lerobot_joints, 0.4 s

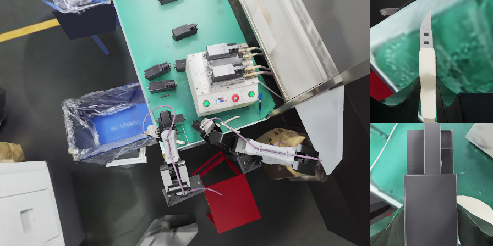R joints 50 75 38 -8 17 16, 238 -2 85, 65 34 -68, 46 -89 0, 50. L joints -10 104 64 -53 -15 -66, 281 195 22, -1 26 -97, 83 -54 -15, 16. Camera 172 147 1117, 15 -6 -99, -39 -92 0
{"right_j1.pos": 50.3, "right_j2.pos": 74.7, "right_j3.pos": 37.9, "right_j4.pos": -8.3, "right_j5.pos": 16.6, "right_j6.pos": 16.2, "right_grip.pos": 57, "left_j1.pos": -9.7, "left_j2.pos": 104.2, "left_j3.pos": 64.3, "left_j4.pos": -53.2, "left_j5.pos": -14.8, "left_j6.pos": -66.0, "left_grip.pos": 18}

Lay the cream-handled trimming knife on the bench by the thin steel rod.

{"right_j1.pos": 50.3, "right_j2.pos": 74.7, "right_j3.pos": 37.9, "right_j4.pos": -8.3, "right_j5.pos": 16.6, "right_j6.pos": 16.2, "right_grip.pos": 7, "left_j1.pos": -10.0, "left_j2.pos": 104.6, "left_j3.pos": 64.8, "left_j4.pos": -51.4, "left_j5.pos": -13.9, "left_j6.pos": -65.4, "left_grip.pos": 0}
